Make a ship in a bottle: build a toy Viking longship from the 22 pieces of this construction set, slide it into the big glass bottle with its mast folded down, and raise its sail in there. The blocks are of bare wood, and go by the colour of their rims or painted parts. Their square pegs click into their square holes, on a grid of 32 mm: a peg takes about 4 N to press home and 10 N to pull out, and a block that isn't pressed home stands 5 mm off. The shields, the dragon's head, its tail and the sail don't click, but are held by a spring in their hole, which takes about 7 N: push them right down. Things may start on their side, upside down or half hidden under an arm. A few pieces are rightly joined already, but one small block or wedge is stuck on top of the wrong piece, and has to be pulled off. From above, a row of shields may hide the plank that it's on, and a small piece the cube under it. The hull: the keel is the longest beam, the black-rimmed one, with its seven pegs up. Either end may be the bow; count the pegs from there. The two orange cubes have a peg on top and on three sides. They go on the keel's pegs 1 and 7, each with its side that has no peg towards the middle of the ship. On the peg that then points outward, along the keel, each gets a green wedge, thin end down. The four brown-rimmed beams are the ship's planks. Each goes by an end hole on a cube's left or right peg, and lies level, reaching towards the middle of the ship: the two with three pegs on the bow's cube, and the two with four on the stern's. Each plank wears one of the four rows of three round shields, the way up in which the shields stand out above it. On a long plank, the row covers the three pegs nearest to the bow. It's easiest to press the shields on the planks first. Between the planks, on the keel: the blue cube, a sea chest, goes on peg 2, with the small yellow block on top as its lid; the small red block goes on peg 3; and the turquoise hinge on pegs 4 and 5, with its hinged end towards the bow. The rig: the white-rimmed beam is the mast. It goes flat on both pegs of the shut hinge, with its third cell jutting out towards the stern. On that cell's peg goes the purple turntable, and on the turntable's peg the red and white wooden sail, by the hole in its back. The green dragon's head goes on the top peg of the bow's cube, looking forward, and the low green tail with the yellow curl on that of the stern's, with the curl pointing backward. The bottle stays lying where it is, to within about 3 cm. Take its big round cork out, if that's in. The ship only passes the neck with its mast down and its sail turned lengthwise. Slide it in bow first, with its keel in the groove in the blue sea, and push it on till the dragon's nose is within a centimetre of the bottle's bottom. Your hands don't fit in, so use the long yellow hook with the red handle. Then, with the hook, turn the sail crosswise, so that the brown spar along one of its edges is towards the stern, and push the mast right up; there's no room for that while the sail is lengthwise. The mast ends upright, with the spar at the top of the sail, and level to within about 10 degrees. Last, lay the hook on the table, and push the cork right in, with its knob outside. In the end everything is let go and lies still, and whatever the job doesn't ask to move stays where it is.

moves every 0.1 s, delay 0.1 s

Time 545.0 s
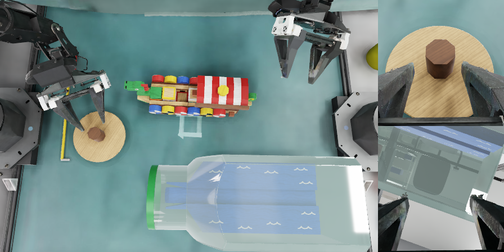C578 R556622303480545413594535496060 L443647285529549418407495464046

L504435513505499507500
L505444509509497516500
L513467513515490524500
L521484517520486529500
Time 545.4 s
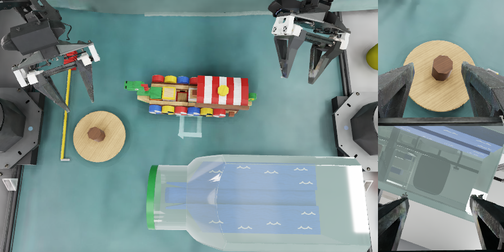C578 R556622303480545413594535496060 L444626290525560424413479456046

L534496524523479527500
L543500528525475522500
L554497529526470514500
L563494529525468508500
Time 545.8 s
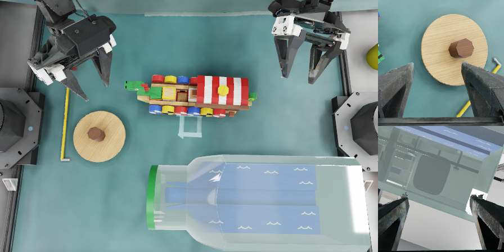C578 R556622303480545413594535496060 L455626297519582447438468428046

L573486523522466499500
L579479518520466492500
L580486508515470485500
L578496500511474481500
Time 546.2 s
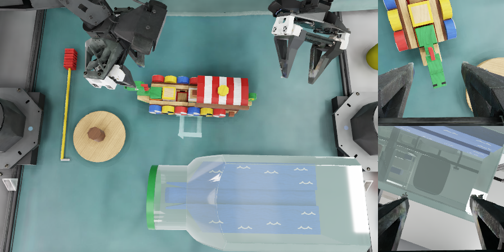C578 R556622303480545413594535496060 L481624304535592483483489402046

L553517498507485485500
L530531499504495490500
L515534501502498495500
L511530501502499497500
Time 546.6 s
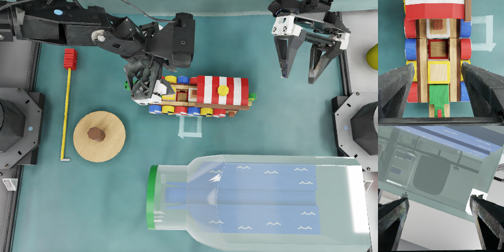C578 R556622303480545413594535496060 L493633303546589493495495400046

L513518499502500497500
L514508497502501496500
L515502496501502496500
L515499495501502496500
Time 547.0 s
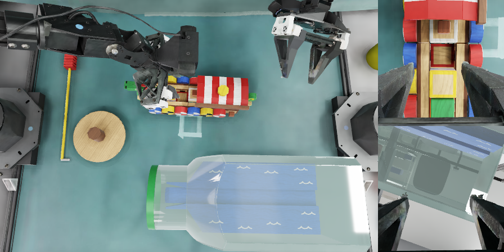C578 R556622303480545413594535496060 L495642304546588494497495400046

L513496496501502496500
L513491498502501495500
L512489498502501495500
L511488498502501496500
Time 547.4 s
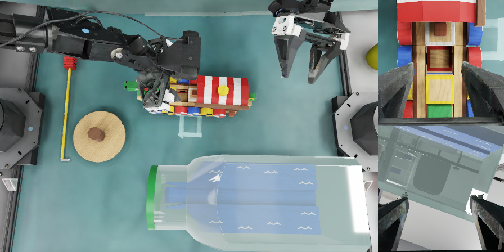C578 R556622303480545413594535496060 L495644303546588493496495400046

L511489498502501496500
L510489498502501496500
L508491499501500497500
L505493500
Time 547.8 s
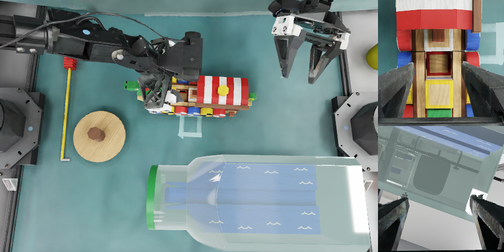C578 R556622303480545413594535496060 L497643303548588494495496400046

L503495501
L502497501
L501498500
L501498500
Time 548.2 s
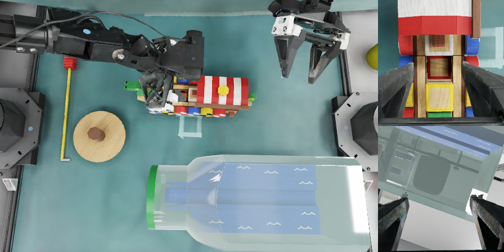C578 R556622303480545413594535496060 L498642303548587494495496400046

hold
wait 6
L507511499500501499500
L516521498
L516528497
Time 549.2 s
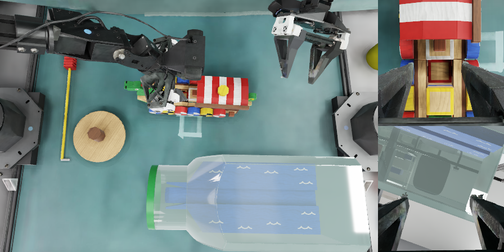C578 R556622303480545413594535496060 L500643303550586494495496400046

L513527497
L507519498
L502512499
L500508499
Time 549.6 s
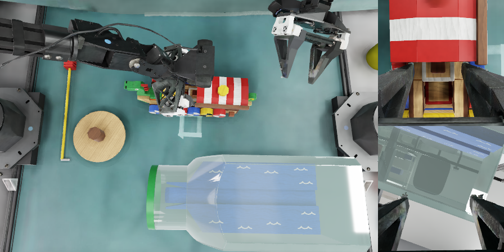C578 R556622303480545413594535496060 L504649302551586494495496400046

L499507500
L499507500
L499507500
L499505499
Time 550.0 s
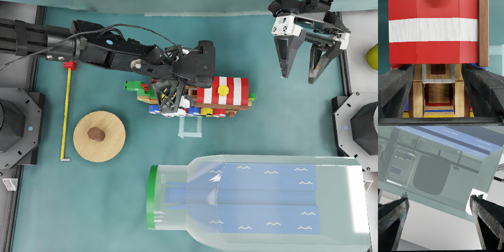C578 R556622303480545413594535496060 L504650302550586494495496400046

L499502500
L499501500501500500460
L499502499500500500460
L499501499500500500469
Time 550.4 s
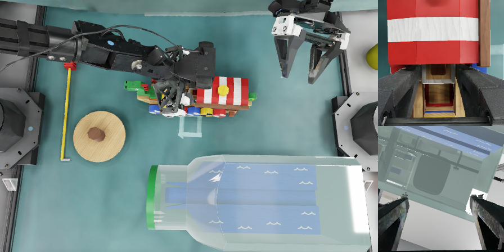C578 R556622303480545413594535496060 L504650302550586494494497400031

L499501500500500500471
L499501500500500500471
L499501500500500500471
hold
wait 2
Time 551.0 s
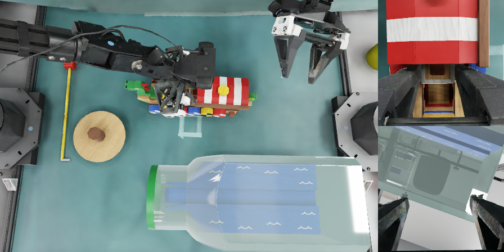C578 R556622303480545413594535496060 L504650302550586494494497400031

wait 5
R494508503500504505500
R489514507500509510500
R485526513501516515500
R483533519502521517500
R485538524504523515500
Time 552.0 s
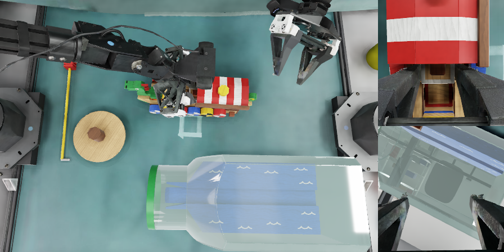C578 R551627306463543418586549487060 L504650302550586494494497400031

R488539525506524513500
R493535523506521509500
R496532520506519506500
R499521511502511503500
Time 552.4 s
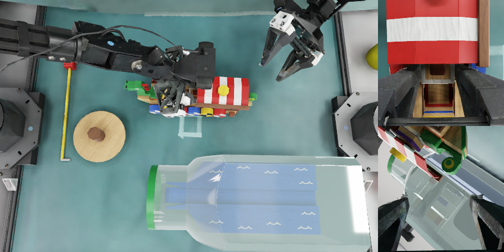C578 R548639315437541435571564471060 L504650302550586494494497400031

R501511504500505500500 L498501499
R501505499
R501503498 L498501499
R501503498
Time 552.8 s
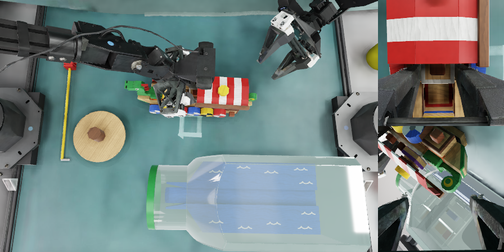C578 R547642317431542440568566468060 L504650302550586494494497400031

R501503498
R501503498
R501502499
hold
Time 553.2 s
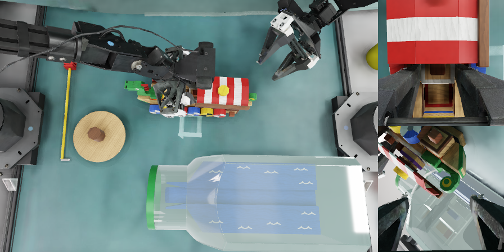C578 R548643317432541440568565467060 L504650302550586494494497400031

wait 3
R501491493497495499500 L498492500
R501481487495490497500 L498483500
R504469480493482493500 L490471501500502500490
R507460475493477490500 L483460502500503499490
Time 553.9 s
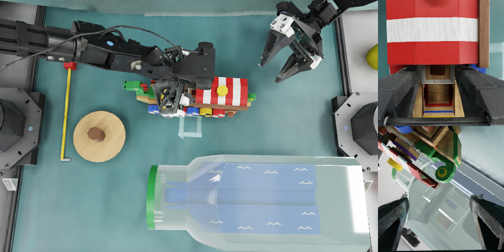C578 R549640314437540433573561468060 L503650302548587494494496400031

R512458475494476487500 L472453505501507498490
R515459478496476485500 L461454508501509498490
R516466484499480485500 L452461509501513499490
R515473488501483486500 L448467507500516500490
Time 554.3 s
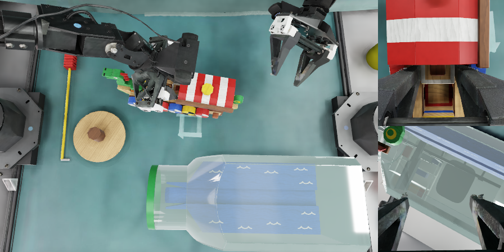C578 R553628305465540415588544485060 L492639302546588489482497402031

R509482494502490492500 L449474502500521500490
R503490498503495497500 L451478499499525500490
R499494501503498499500 L455480492499530499490
R498495501 L458483487498533499490
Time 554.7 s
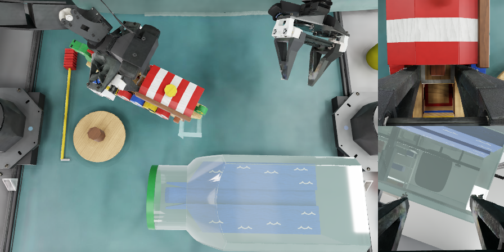C578 R556624303479543412594535495060 L474632302539589477452498412031

R498495501 L462486481498536499490
R498495501 L465488477499539499490
R499496501 L467491475499541500490
R499498500 L468492475498541501490
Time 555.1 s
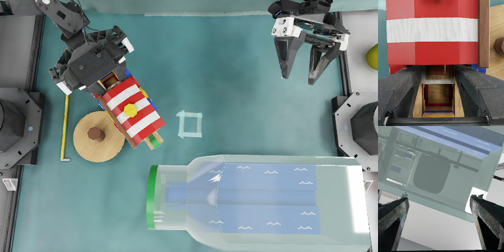C578 R556623303480544413594535496060 L461629296524589462417499445031

L471493473498542501490
L474492470498543501490
L477492466499542501490
L480492465499541500490
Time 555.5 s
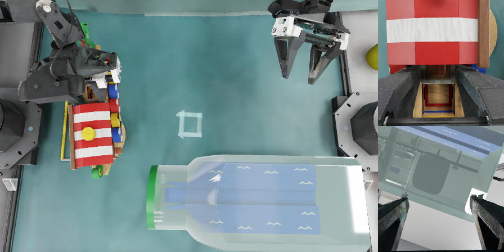C578 R556623303480545413594535497060 L450629288500589455400497494031

L483493466499538500490
L486493467499534500490
L487495470500531500490
L487496471500529500490
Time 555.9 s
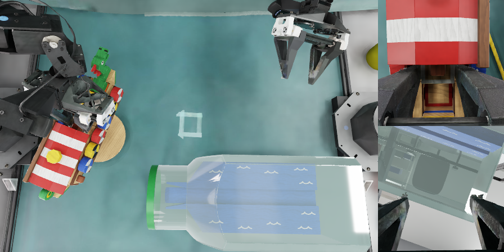C578 R556623303480545413594535497060 L443628276480589459408497540031

L488498472500528500490
L488499473501528500490
L489500473501528500490
L490502474501527501490
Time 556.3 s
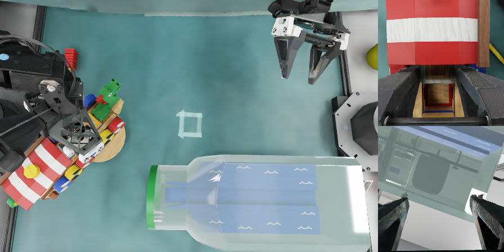C578 R556623303480545413594535497060 L439629267469590470428498569031

L491503474501526501490
L492504475501526501490
L492505474501526500490
L493507474501525500490
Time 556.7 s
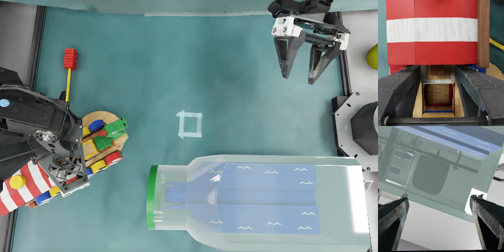C578 R556623303480545413594535497060 L436631258462591483454497589031

L493510474501525500490
L494512473501526500490
L498519476501523500490
L503524478501521499490
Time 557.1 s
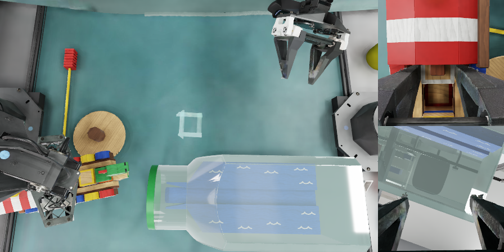C578 R556623303480545413594535497060 L433636248461592498487497599031

L507524486501514500490
L508522492501508500490
L506512497500503501490
L503504499
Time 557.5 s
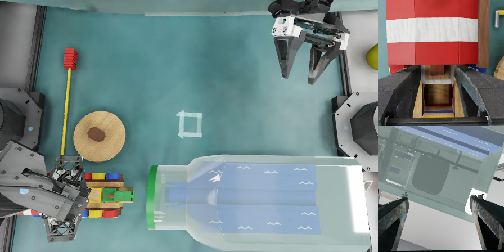C578 R556623303480545413594535497060 L435644244462593503500497600031

hold
L501498500
L500498500
L500498501
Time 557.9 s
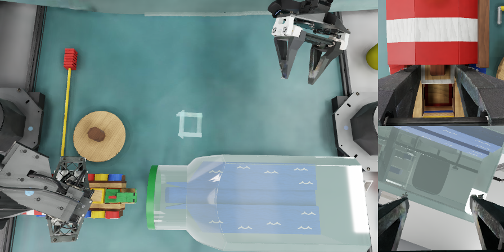C578 R556623303480545413594535497060 L436645244462592503501497600031

hold
hold
hold
hold
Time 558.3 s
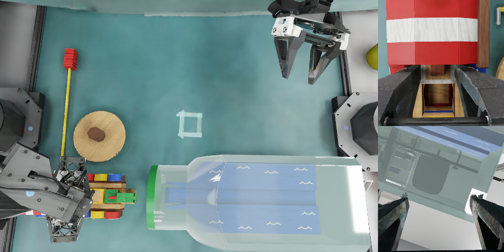C578 R556623303480545413594535497060 L436644244461592503501497600031

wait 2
L503499501
L505499502501499500490
L508498502
L509499503
L509498503
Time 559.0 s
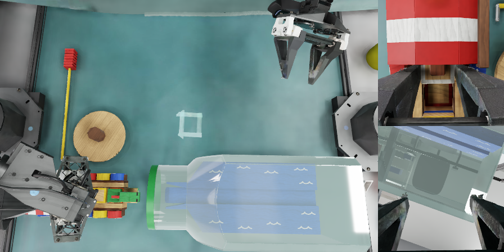C578 R556623303480545413594535497060 L438644244461592503500497600031

L507499503501500499490
L507500502
L508499501
L509499501
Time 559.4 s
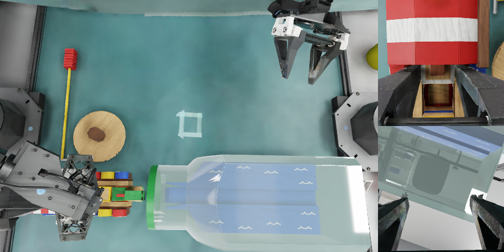C578 R556623303480545413594535497060 L441643244461592504500496600031

L509499501
L509500501
L506500501
L506500501
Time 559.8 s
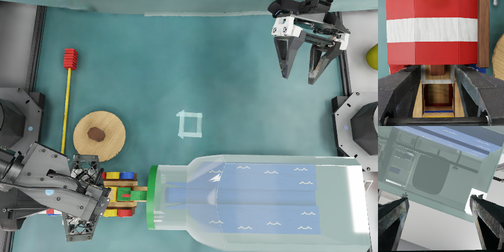C578 R556623303480545413594535497060 L443643245461592504500496600031

L507499501
L509499501
L509499500
L509499501
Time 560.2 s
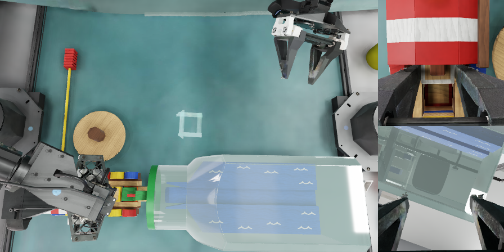C578 R556623303480545413594535497060 L445643245461592504500496600031

L506499501
L506499501
L508500500
L509500501
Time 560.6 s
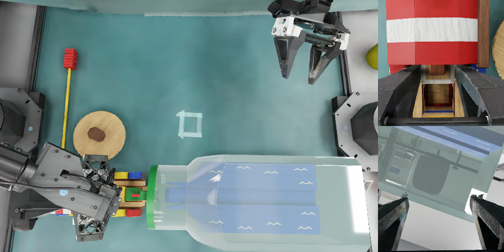C578 R556623303480545413594535497060 L448643244461592504500496600031

L509499501
L509499501
L509499501
L510499501
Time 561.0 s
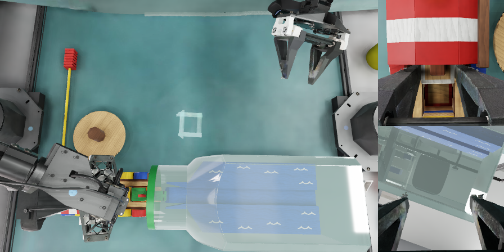C578 R556623303480545413594535497060 L451643244461592504500496600031

L509499501
L510498501
L509500500
L509501500500500498490
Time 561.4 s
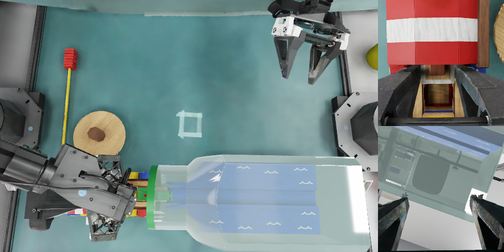C578 R556623303480545413594535497060 L454644244461592504500496600031

L508502500
L509502500500500497490
L505500500500500496490
L500499500501499495490
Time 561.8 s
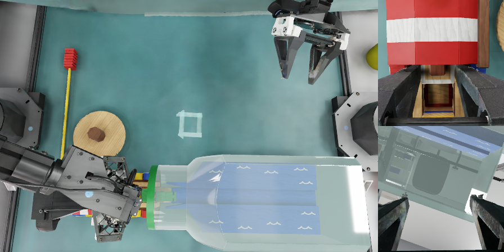C578 R556623303480545413594535497060 L456644244462592504500496600031

L498498499501499496490
L498499499501501497490
L500500499500502498490
hold
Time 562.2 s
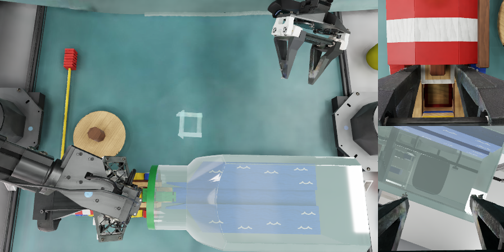C578 R556623303480545413594535497060 L456645244464593504499496600031

L500500500500500500490
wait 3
L500500499500500499514
L500500499500500500514
L500501499500500500512
hold
hold
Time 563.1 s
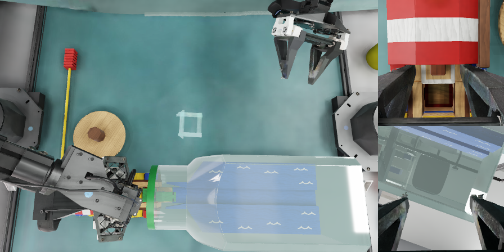C578 R556623303480545413594535497060 L456645244464593503499496600043

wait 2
L504488500
L509476500
L502458496500500497500
L493444493500498494500
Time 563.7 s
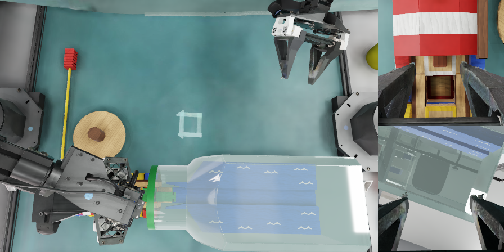C578 R556623303480545413594535497060 L458641243463593504499496600043

L474436488499497489500
L458436485498498487500
L447448488498498485505
L445458495499497484505
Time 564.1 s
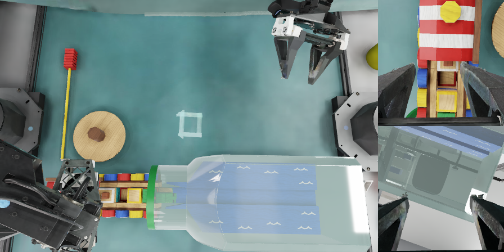C578 R556623303480545413594535497060 L449621239475597501495498600044

L455473502500496478500
L465484507500496473500
L484496506498498464500
L500502503496501457500
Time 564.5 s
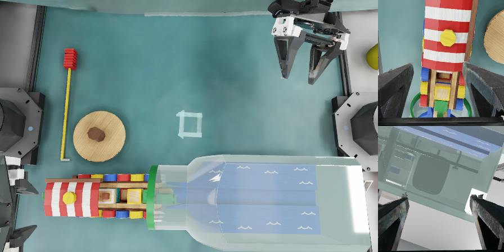C578 R556623303480545413594535497060 L434610240505600499489501599047

L500515495494505462500
L494525489493508469500
L478545493499508485500
L465561500505506497500
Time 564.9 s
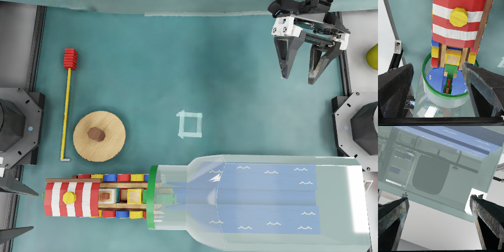C578 R556623303480545413594535497060 L430618238546588489497514599047

L462563510510502505500
L464559517512501507500
L477549518510500505500
L488542515508500503500
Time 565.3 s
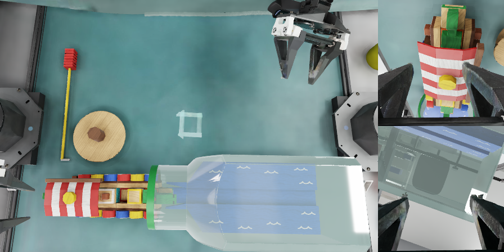C578 R556623303480545413594535497060 L418637242541591498497504600047

L497531509506500502500
L502522505504500501500
L504518504
L505516504
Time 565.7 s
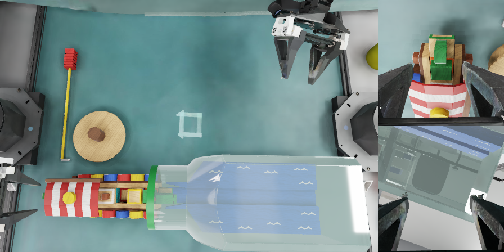C578 R556623303480545413594535497060 L417643243540592500498501600047

L503512505
L501508505
L500506505
L500506505
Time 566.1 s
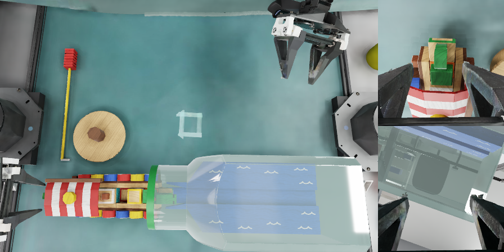C578 R556623303480545413594535497060 L418645243540592500498501600047

L500506505
L500505504
L500504503
L500503503
hold
